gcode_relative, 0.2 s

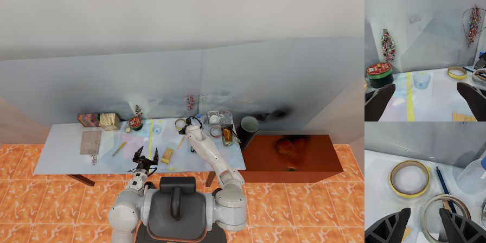R 542 -38 76, 57 16 -80, 26 -97 -1, 41. L 360 196 165, 96 -15 -24, -15 -99 2, 82. Camera -81 -35 1263, 50 3 -87, 1 -100 -2

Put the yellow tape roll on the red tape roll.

T1 G91 G1 X32.6 Y44.8 Z-14.4 A-0.9 B2.9 C-0.1 S29.0
